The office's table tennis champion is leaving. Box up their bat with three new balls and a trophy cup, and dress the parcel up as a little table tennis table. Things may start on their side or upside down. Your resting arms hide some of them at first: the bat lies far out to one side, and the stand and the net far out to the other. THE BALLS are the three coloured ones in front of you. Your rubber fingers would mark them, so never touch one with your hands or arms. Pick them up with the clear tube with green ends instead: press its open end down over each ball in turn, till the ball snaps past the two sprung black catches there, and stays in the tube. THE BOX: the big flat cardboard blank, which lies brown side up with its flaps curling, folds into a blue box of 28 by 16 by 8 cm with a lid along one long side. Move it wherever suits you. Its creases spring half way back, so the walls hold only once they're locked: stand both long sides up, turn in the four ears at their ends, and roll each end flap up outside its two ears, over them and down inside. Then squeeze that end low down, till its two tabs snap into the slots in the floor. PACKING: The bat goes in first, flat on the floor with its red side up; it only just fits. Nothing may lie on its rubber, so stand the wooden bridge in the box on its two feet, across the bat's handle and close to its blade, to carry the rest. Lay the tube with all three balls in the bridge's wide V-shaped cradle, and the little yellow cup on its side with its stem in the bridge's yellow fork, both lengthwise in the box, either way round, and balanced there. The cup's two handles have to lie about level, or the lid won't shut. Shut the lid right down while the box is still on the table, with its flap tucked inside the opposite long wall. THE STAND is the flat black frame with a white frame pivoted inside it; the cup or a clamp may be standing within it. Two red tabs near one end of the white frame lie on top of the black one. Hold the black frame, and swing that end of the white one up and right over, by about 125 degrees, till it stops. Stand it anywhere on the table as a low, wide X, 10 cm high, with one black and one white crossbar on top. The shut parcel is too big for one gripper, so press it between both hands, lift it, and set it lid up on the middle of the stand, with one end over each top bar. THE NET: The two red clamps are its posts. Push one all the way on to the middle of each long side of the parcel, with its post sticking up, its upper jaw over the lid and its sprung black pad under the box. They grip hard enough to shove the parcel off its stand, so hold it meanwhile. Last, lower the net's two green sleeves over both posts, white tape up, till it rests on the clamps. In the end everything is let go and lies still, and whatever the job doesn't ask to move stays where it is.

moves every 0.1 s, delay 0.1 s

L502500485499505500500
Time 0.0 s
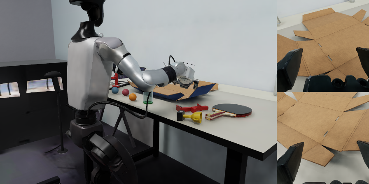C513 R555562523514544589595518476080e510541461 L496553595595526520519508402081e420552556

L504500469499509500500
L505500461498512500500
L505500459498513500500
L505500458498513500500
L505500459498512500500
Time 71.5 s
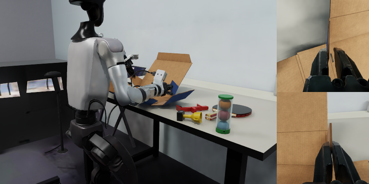C513 R544565538569502572572505431003e490556464 L494561596550586503542479412005e439522576

L503500495499501500493e499497501
L502501497
L502501497
L502501498
L501500498
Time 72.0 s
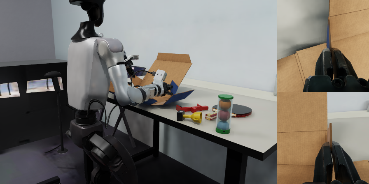C513 R544565538569503572572505431003e490556464 L495561595550587503542479412003e439521576

L501500498
L501500499
hold
hold
hold
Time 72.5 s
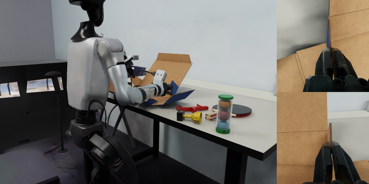C513 R544565538569503572572505431002e490556464 L495562595550587503542479412002e439521576

hold
R500500500500500500518
R500500500500500500518
R500501500499500501513
hold
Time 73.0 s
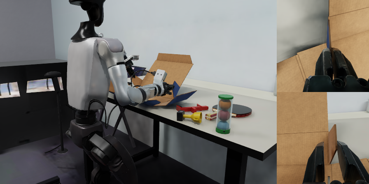C513 R544564538570502572572505430019e490556464 L495562595550587501541478412002e439521576

hold
hold
hold
R495498494500500500511
R489494489500500500511
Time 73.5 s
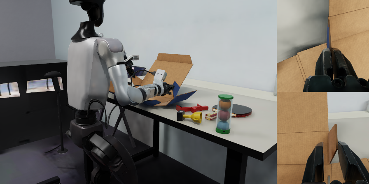C513 R544564538569503572572505431023e489555462 L495562595550587501541478412002e439521576

R481489480500499500507
R475485476
R479487482
R483486494498494496500
R486488500495490492500
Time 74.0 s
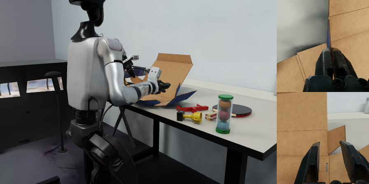C513 R536559530568502573573503432030e487552453 L495562595550587502541478412002e439521576

R486490500491486490500
R487491500490485489500
R491491498489484488500
R494491495490485488500
R495493492490485488500
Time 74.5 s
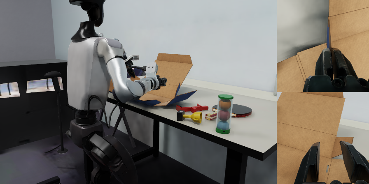C513 R532555530550504587586480452030e492546446 L495562595550587502541478412002e439521576

R495492491491485488500
R495492490491484488512
R495493489491484488512
R494497487490485488511
R494499485490486487505
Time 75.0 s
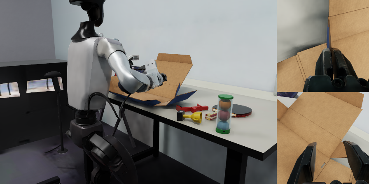C513 R528552526527512596589460480043e496536440 L495562595550587502541478412002e439521576

R491501484490485486500
R490503483490485486500
R486506483490485486500
R483509483490485486500
R479512482490484486500
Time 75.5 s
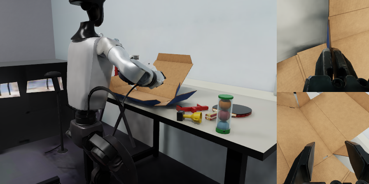C513 R520554519505525597580441511045e496527436 L495562595550587502541478412002e439521576

R476515482490484486500
R473519482490485487500e491494493
R472520483491486488500
R477516487493489490500
R479514490495491492500
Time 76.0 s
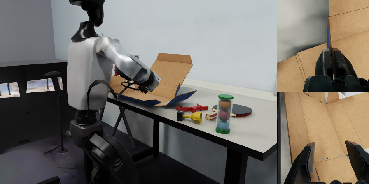C513 R510561513491537593566432533045e494524434 L495562595550587502541478412002e439521576

R482513492496494494500
R484513493496496496500
R486512494497497497500
R490510494497498498500
R492509494497498498500
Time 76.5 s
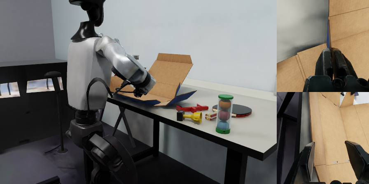C513 R502565511486542590557429542045e491524433 L495562595550587502541478412002e439521576

R493508495497498499500
R493508495
R493508495498499499500
R493507495
R495506496498499500500
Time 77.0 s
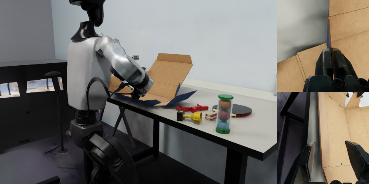C513 R500567511484543589554428544045e490525432 L495562595550587502541478412002e439521576

R497504497
R499503497
R499503497
R500503497
R500503497
R500503497
R500502498
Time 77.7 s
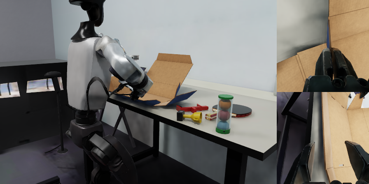C513 R499568510484544588553429546045e490525432 L495562595550587502541478412002e439521576

hold
hold
hold
R502507511498499501500
R504513523496497503500
R501517530496498503500
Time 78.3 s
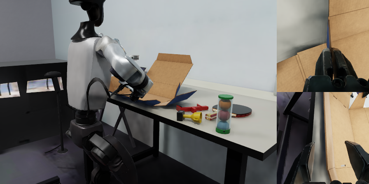C513 R500569514482545587552429548045e491528434 L495562595550587502541478412002e439521576

R495520527496500504500
R493517519497501503495
R495514514498500500495
R499507508500500498486
R501502506502500497488
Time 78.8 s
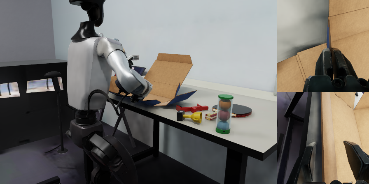C513 R498575522480547586555433550033e494537440 L495562595550587502541478412002e439521576

R503499504503500496481 Le497494501
R504496506504500495486 Le497494501
R504496505503499496485 L500501498
R503495505503499497491 L500502497
R503495505502500499492 L499501497
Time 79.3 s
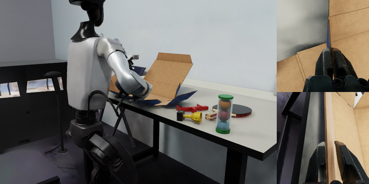C513 R499575523481546587552430548009e495538441 L495561596550586504542479412002e438520576

R502495504501500500500 L499501497
R502495505497500503493 L499502497500501499499
R503495505494500507493 L498502497
R503496505489500511500 L498501496502501497499
R502499504486500514500 L497500496503500497499
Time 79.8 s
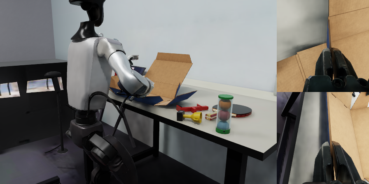C513 R501572526477549584556436552003e498538443 L494562596552585505542480411002e435521576

R501499504485501516500 L497500496504500496499
R501499504485501516500 L498499496504500496499
R501499504484502517498 L498499496504501496499
R501499503484501517498 L498499496504501496499
R501500504484501517498 L496500495505500494499
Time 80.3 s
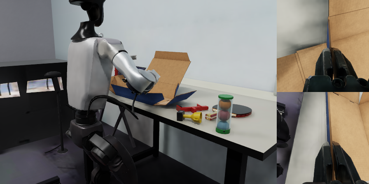C513 R502571528467558574567459562003e504538448 L493562595556582510541483411002e430523575

R501501504484501517498 L495501494507499493499
R500502504484502517498 L495501494509499492499e478516493
R500502504485502517498 L495501493509499492499e478517491
R499502504485501516498 L495501494510498491499
R499502504485501516498 L493502494510498491499
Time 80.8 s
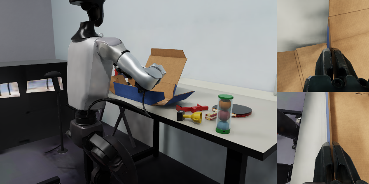C513 R503570530453564562574490567003e510538457 L490563592566572522542490410002e420529572

R497503502489501511498 L493503494510497491499
R496503500494501507498 L494503493510496491499
R495503499497500503498 L495504494510496491499
R495502500498500503498 L495504495509496492499
R494502500498500503498 L495503496507497493499
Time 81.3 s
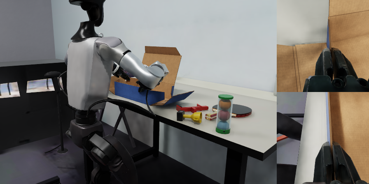C513 R502570531450564559575497566003e512538460 L487565589573559535546496411002e412534567

R494502500 L495503496507496494499
R494502500 L495504496508496493499
R495502500 L495504496508496494499
R495502500 L496502498505498496499
R495502500 L497503499
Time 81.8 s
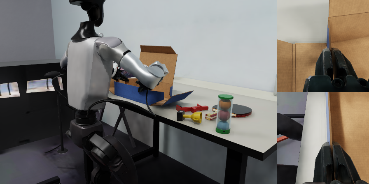C513 R502570531450564559575498566003e512538460 L486565588576549542549499413002e409537564

R495502500 L497505500
R495502500 L497506499
R496502500 L497505499
R495502500 L497505499
R495502500 L496506499
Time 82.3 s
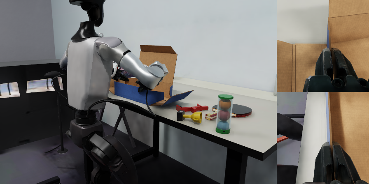C513 R502570531450564559575498566003e512538460 L487565588576549542549499413002e408537563

R495502500 L496506499
R496502500 L497505499
R496502500 L497506499
R495502500 L496506499
R496502500 L496506499
R496502500 L497506499
R496502500499500501518 L496506499
R495502500498500501518 L496506499
R496501500499500501513 L496506500
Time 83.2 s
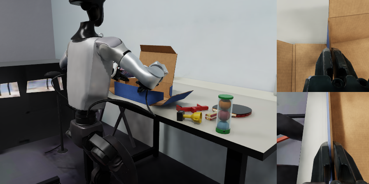C513 R501571531450564558575499566017e512538460 L487565588577549542549499413002e408537563

R497501500 L496506500
R497501500 L496506500
R497501500 L496506500
R497501500 L496506500
R500495496499500501511 L496506500
R504489492499500501511 L496506500
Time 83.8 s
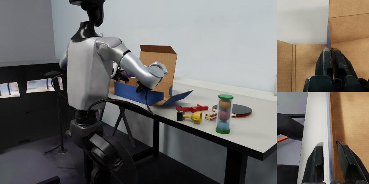C513 R501571529449565557575501566026e512536458 L487564588577548542549499413002e408537563

R512477485500500501507 L496506500
R520464483 L496506500
R513469475505505500500 L496506500
R502477470508510501500 L496506500
R497484478508509500500 L496506500
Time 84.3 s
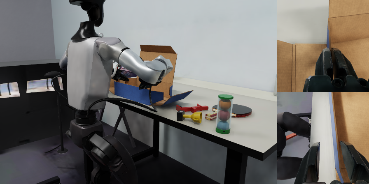C513 R504564516452563561581505559030e507530448 L487564587578548541547498412002e408538563

R499483481510511498500 L495506502500498503499
R501487477510515499500 L494507503501497503499
R503488474509519499500 L495506503501498503499
R509488479508520498500 L493507506501496503498
R516485488509521496500 L496506500
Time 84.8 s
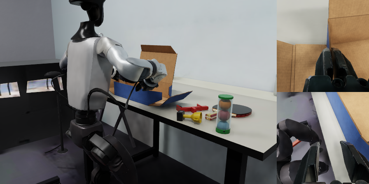C513 R503563504468556577593504536031e492527434 L487564588577548543550499413002e408538563

R519487490508522497500 L497505499
R521489493505522497476 L497505499
R522491496504522498476 L497505499
R523493499501522499480 L498505499
R524495500500523500494 L498505499
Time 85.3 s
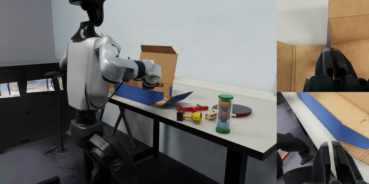C513 R511560502494552585600502507000e483526430 L487564588576548543550499413002e408538563

R524498502498523501500 L497505498
R524500503497523501500 L498505499
R521504504495522501500 L498505499
R519506503493522501500 L498505499
R512512501491521502500 L498505498
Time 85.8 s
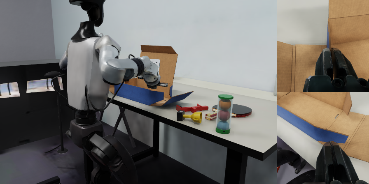C513 R521561503524557579595502469000e484529431 L487564588576548544550499413002e408538563

R507517500489520502500 L498505498
R504524502492514502500 L498505499
R503528505495507502500e509511508 L498505498
R507524510497503501500e512510510 L498505498
R513516514498502499500 L498505498
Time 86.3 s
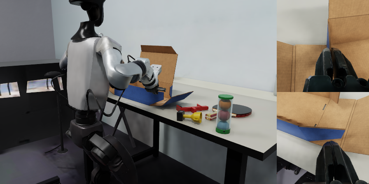C513 R523569506533564570590502456000e490534436 L487564588576548544550499413002e408538563

R514507519 L498505499
R514505519 L498505499
R510503521 L498505498
R507503523 L498505498
R503503521 L498505498
